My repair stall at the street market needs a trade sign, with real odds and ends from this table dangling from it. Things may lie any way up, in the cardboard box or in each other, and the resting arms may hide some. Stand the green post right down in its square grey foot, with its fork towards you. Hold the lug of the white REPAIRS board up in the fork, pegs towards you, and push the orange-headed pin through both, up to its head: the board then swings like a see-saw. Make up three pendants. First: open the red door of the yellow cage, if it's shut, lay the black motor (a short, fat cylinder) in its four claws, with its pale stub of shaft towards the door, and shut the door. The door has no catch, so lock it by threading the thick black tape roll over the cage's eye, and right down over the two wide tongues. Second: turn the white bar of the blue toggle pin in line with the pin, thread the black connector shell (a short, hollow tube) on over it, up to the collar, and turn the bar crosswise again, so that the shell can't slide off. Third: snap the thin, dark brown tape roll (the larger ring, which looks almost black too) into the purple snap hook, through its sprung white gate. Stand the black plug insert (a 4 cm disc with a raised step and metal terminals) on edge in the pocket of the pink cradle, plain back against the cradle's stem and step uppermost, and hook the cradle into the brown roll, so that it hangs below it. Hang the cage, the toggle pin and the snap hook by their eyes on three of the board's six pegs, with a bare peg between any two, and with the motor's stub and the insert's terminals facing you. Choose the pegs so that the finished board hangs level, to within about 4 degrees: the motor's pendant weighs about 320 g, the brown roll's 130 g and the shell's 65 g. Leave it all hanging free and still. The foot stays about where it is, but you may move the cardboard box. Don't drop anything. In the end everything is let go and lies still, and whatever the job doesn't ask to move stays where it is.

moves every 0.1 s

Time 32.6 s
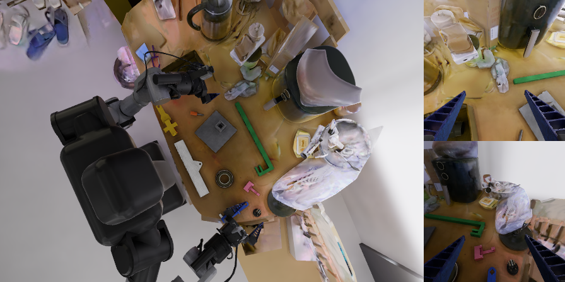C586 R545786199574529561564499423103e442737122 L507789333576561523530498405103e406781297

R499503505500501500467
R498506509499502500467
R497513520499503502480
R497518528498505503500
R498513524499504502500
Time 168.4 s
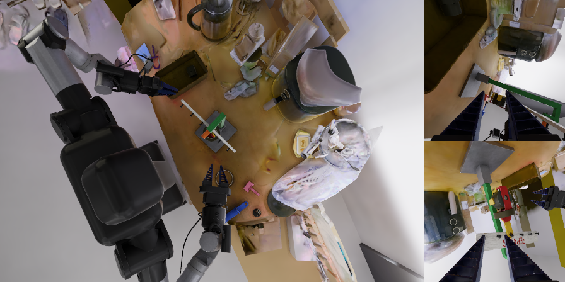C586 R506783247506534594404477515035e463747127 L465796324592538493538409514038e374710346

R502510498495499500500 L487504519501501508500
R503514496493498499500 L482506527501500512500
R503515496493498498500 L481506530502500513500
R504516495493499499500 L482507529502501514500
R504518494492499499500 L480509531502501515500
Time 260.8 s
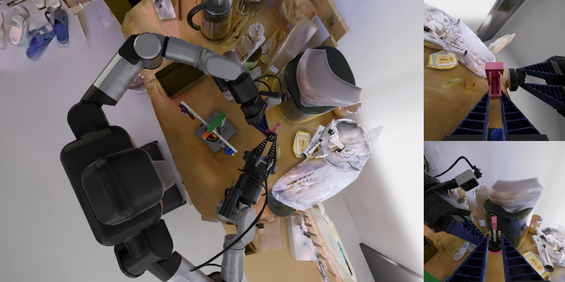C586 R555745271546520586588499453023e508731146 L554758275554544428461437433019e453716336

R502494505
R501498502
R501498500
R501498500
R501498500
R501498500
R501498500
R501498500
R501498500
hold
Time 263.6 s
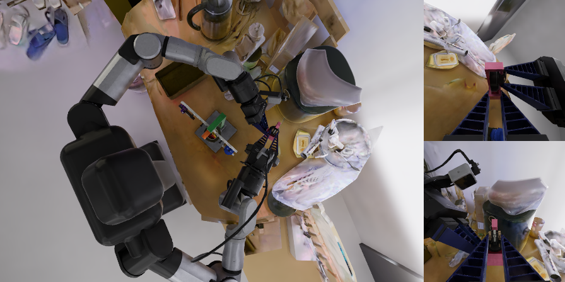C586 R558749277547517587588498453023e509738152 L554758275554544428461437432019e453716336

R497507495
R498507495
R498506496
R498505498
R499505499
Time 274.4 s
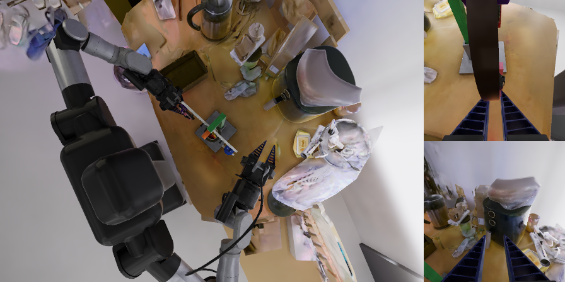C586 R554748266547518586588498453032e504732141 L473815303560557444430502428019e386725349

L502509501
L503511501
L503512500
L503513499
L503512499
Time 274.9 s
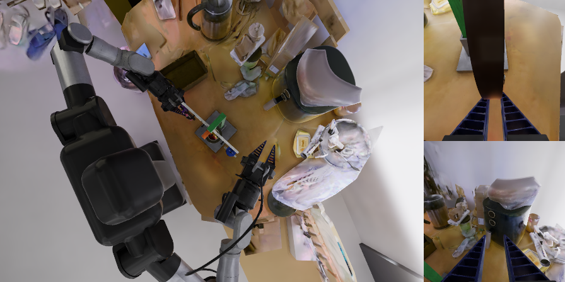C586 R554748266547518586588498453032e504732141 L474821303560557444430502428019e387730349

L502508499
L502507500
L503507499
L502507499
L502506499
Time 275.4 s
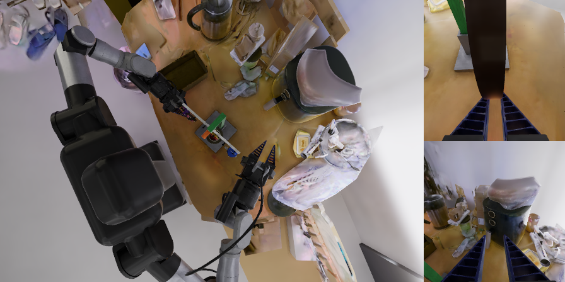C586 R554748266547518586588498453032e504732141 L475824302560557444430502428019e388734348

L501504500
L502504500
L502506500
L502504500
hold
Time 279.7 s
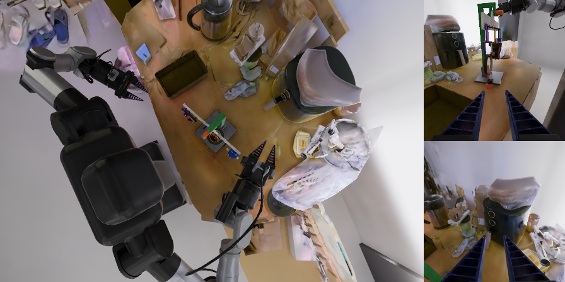C586 R554748266547518586588498453032e504732141 L432795318587501450450501413038e357733329

L495499501500499497500
L494499501500499497500
L495500501
L498500501
hold
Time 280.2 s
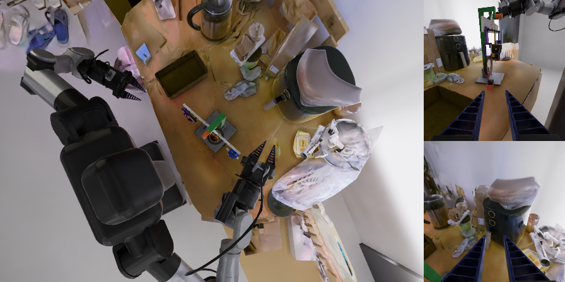C586 R554748266547518586588498453032e504732141 L430794319587498451451502413038e357734328

hold
hold
hold
hold
hold
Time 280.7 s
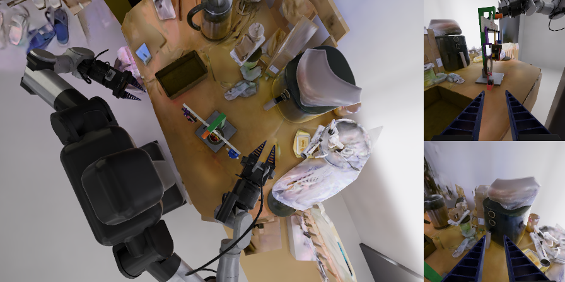C586 R554748266547518586588498453032e504732141 L430794319587498451451502413038e357734328

hold
hold
hold
hold
hold
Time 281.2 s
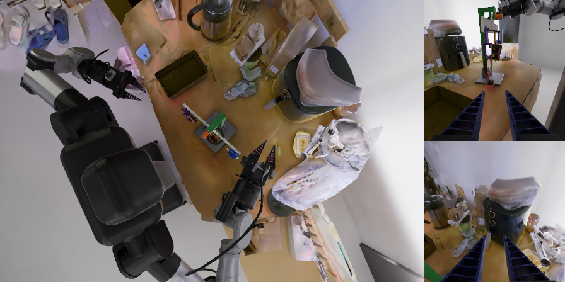C586 R554748266547518586588498453032e504732141 L430794318587498451451502413038e357734328

done
